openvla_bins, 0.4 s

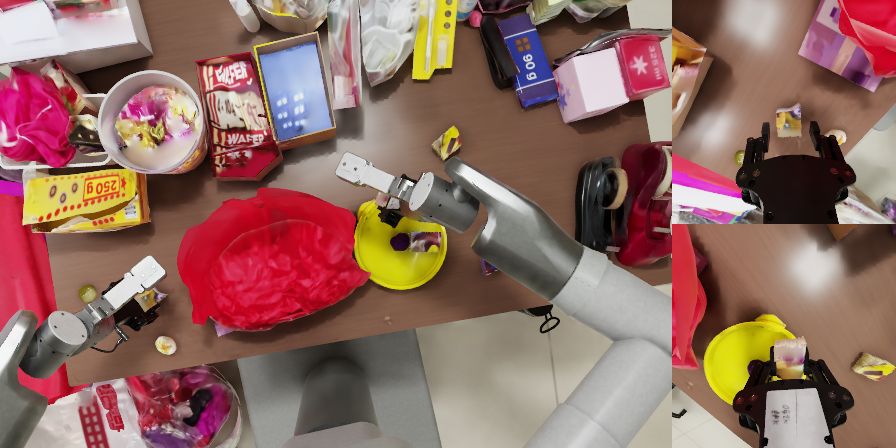R 93 -42 1090, -23 -6 97, 43 -90 5, 28. L -345 131 1090, 18 -15 97, 69 73 -2, 50. Camera 1175, 0 -4 -100

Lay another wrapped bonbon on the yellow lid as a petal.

121 152 137 129 129 158 0 128 128 128 128 128 128 186
